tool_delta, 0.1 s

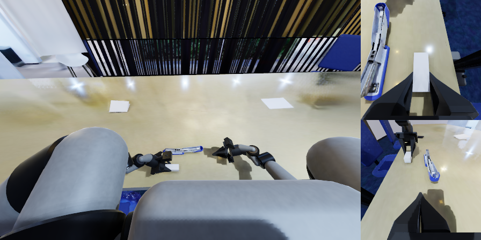R 191 626 333, -92 39 0, 0 1 100, 0. L -61 649 268, 70 72 0, 1 0 -100, 31. Base. Camera 672, 0 72 69, 100 0 0

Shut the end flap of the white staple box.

R492514509499500500500 L498500501500500500489
